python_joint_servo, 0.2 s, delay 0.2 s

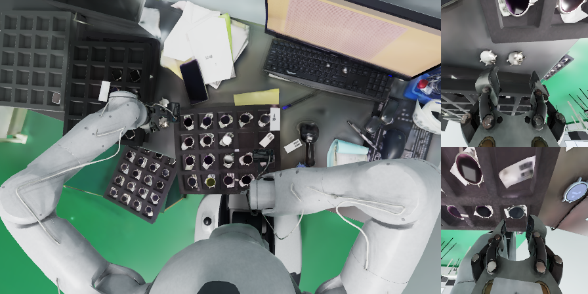R joints 27 -76 -52 -126 102 41 -18, 213 -99 52, 1 -1 -100, 3 -100 1, 43. L joints -23 -53 54 -81 28 -41 -26, 443 313 65, 0 0 -100, -100 0 0, 60. Camera 346 -75 991, -1 15 -99, -1 -99 -15
right.servo_j([0.463, -1.324, -0.905, -2.199, 1.772, 0.720, -0.315])
right.gripper.move(0.043)
left.servo_j([-0.395, -0.923, 0.946, -1.414, 0.481, -0.710, -0.460])
left.gripper.move(0.060)

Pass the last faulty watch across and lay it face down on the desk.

right.servo_j([0.493, -1.361, -0.934, -2.199, 1.789, 0.674, -0.302])
right.gripper.move(0.042)
left.servo_j([-0.426, -0.937, 0.983, -1.425, 0.463, -0.704, -0.445])
